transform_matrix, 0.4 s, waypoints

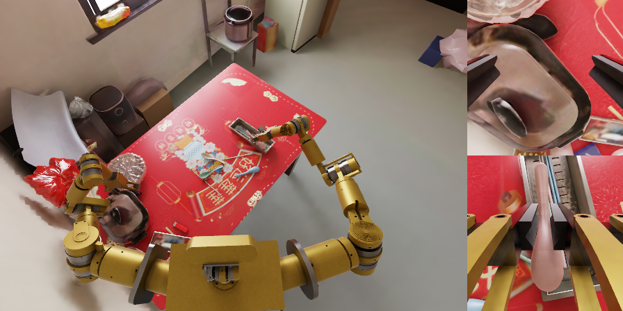R 687 -165 83, 43 33 -84, 61 -79 1, 14. L 354 491 124, 3 0 -100, 0 -100 0, 91. Camera -86 -33 1300, 48 0 -88, -3 -100 -1
right matrix: 0.663 0.609 0.435 0.687 0.515 -0.793 0.325 -0.165 0.543 0.008 -0.840 0.083; gripper: 0.014
left matrix: 1.000 -0.002 0.029 0.354 -0.002 -1.000 -0.003 0.491 0.029 0.003 -1.000 0.124; gripper: 0.091

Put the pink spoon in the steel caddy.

right matrix: 0.668 0.606 0.432 0.702 0.509 -0.796 0.328 -0.180 0.542 0.001 -0.840 0.073; gripper: 0.000
left matrix: 1.000 -0.002 0.029 0.353 -0.002 -1.000 -0.003 0.491 0.029 0.003 -1.000 0.124
